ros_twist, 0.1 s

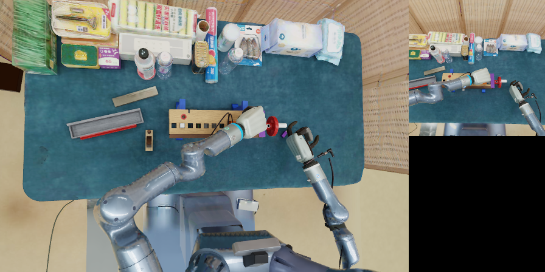R 406 -318 125, 55 -63 -55, 60 75 -28, 86, tips -24 78 136, -35 147 142, -40 78 98, -55 78 85, -68 79 71. L 421 -57 157, 1 -7 -100, 29 -95 7, 0, tips -9 101 103, 11 107 141, 17 79 86, 33 80 75, 51 81 71. Camera 352 246 948, 4 -20 -98, -1 -98 20

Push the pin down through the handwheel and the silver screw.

right_twist: {linear: {x: -0.039, y: 0.046, z: -0.036}, angular: {x: 0.69, y: 0.23, z: -0.19}}
right_gripper: {position: 0.092}
right_thumb: {thumb_x: 0.000, thumb_y: 0.000, thumb_z: 0.000}
right_index: {index_x: 0.000, index_y: 0.000, index_z: 0.000}
right_middle: {middle_x: 0.000, middle_y: 0.000, middle_z: 0.000}
right_ring: {ring_x: 0.000, ring_y: 0.000, ring_z: 0.000}
right_little: {little_x: 0.000, little_y: 0.000, little_z: 0.000}
left_twist: {linear: {x: 0.000, y: 0.000, z: 0.000}, angular: {x: 0.00, y: 0.00, z: 0.00}}
left_gripper: {position: 0.000}
left_thumb: {thumb_x: 0.000, thumb_y: 0.000, thumb_z: 0.000}
left_index: {index_x: 0.000, index_y: 0.000, index_z: 0.000}
left_middle: {middle_x: 0.000, middle_y: 0.000, middle_z: 0.000}
left_ring: {ring_x: 0.000, ring_y: 0.000, ring_z: 0.000}
left_little: {little_x: 0.000, little_y: 0.000, little_z: 0.000}
